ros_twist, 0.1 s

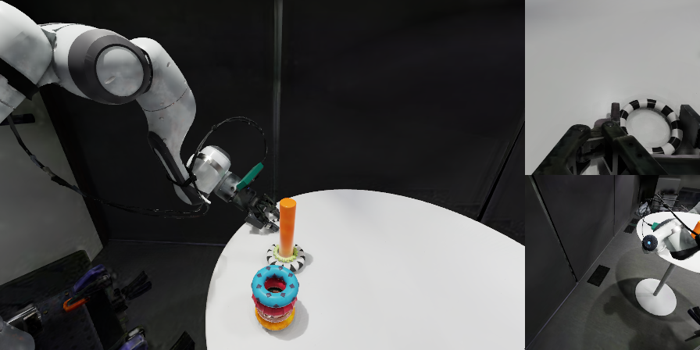R 677 -48 16, 36 -79 -49, -91 -42 0, 58. Camera 186 -484 542, 61 63 -47, 72 -70 -1

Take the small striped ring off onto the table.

twist: {linear: {x: 0.000, y: 0.000, z: 0.000}, angular: {x: 0.00, y: 0.00, z: 0.00}}
gripper: {position: 0.051}
